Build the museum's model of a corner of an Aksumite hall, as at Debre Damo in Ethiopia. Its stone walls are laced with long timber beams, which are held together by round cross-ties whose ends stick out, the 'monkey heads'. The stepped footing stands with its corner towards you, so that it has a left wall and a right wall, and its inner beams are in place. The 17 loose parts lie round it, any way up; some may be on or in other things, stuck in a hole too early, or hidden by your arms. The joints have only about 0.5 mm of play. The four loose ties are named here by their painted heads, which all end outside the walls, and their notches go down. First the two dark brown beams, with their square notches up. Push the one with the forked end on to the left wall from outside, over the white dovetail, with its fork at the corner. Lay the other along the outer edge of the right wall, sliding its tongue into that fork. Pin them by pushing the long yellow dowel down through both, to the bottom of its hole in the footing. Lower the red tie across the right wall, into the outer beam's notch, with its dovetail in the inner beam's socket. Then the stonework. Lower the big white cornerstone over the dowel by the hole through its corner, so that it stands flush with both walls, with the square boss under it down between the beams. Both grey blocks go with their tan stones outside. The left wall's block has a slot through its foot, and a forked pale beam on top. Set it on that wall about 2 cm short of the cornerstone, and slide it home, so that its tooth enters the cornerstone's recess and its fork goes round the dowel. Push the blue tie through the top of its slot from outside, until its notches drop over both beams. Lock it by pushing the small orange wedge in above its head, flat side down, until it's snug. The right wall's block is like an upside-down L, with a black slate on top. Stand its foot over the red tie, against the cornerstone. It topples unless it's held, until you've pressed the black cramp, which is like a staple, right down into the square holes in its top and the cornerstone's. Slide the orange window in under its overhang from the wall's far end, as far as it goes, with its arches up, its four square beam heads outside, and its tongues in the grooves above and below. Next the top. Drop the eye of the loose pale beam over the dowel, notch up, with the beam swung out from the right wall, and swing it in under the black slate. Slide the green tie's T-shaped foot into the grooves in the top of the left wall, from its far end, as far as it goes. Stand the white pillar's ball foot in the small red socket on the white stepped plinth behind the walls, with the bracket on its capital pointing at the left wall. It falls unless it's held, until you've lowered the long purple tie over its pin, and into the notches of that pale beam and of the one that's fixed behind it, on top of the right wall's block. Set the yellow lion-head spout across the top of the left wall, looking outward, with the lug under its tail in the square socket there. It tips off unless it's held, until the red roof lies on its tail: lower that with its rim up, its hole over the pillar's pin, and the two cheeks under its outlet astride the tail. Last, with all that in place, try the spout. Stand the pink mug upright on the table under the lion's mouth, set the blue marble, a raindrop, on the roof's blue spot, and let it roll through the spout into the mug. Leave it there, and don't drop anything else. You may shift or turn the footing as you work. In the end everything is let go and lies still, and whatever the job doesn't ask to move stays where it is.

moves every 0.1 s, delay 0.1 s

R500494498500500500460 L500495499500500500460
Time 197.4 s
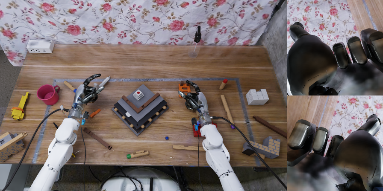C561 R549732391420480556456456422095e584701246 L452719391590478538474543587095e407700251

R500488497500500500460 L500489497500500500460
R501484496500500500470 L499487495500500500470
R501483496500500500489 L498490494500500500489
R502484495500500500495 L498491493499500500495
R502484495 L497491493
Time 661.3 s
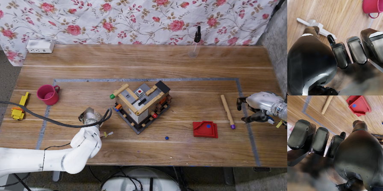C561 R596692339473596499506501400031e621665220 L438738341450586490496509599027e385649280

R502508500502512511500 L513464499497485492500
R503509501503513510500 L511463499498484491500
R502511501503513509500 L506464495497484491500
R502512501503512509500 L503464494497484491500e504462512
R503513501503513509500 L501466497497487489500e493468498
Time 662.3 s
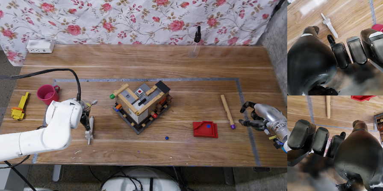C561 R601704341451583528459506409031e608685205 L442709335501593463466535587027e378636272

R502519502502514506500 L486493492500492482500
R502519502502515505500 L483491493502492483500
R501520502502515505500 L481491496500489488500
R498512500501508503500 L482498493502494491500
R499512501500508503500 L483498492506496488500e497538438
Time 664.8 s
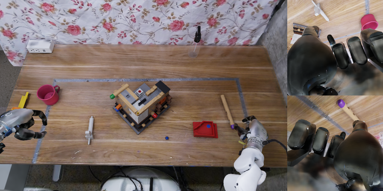C561 R609731345477576561408504461031e582705210 L406692325540592501478508597027e377672204

R506524505498513497500 L474503502502514507500
R504531507497514497500 L473502511504516508500
R502531507497513497500 L479499517504515508500
R500521506498508498500 L488499513502510505500
R499515505498504499500 L497497515501506503500
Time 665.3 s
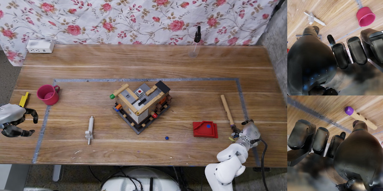C561 R612743347495579561402508481031e573709219 L397693329529596497501503600027e374667211

R502513503499503498500 L504497517501504502500
R502513503499503498500e479505506 L506497516501503502500
R500512502e479504505 L505497513501503501500
R500510502499502500500 L504498511
R503509501 L503498509501502501500
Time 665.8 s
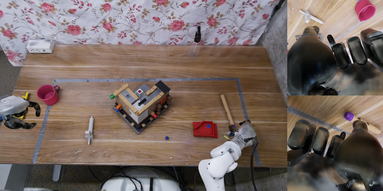C561 R613747349499580560402510485031e566710223 L399692336527596497506501600027e371663218

R502507501 L503499508
R501507501499502500500 L502499508500502501500
R501507501e487502505 L502499508
R500506502e487502504 L502498507501501501500
R500506500 L502499503
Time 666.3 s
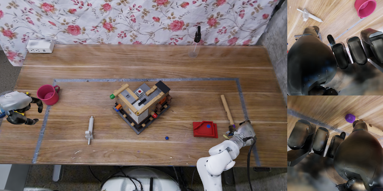C561 R613750350501580559401511487031e563711225 L400692339526597498508500600027e370661222

R501503499
hold
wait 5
R500506502
R499510504
R498511504
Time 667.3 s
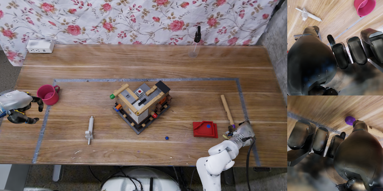C561 R613752350501581559401511487031e561711226 L400692339525597498509500600027e370660222

R499506503
R500505502
R500506503
R499508503
R499507503
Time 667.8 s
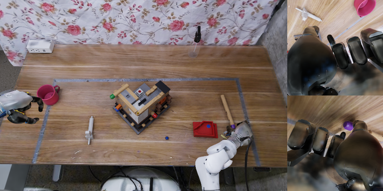C561 R613755352501581559401510487031e560711227 L400692339526597498509500600027e370660222

R500506503
R500504502
hold
hold
hold
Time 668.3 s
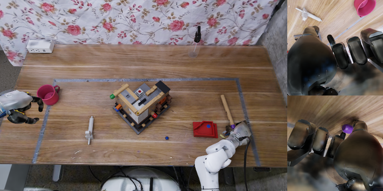C561 R613757352501581559401510487031e559711228 L400692339526597498509500600027e370660222

R500501500500501500468
R500502500500501500468
R500501500500500500487
R500501499500500500487
R500501499500500500487
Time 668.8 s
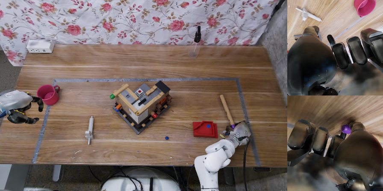C561 R613757353501581559401511488017e560711228 L400692339526597498509500600027e370660222

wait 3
R500491499
R500481499
R500472501
R500469503
R500479504
R500489504
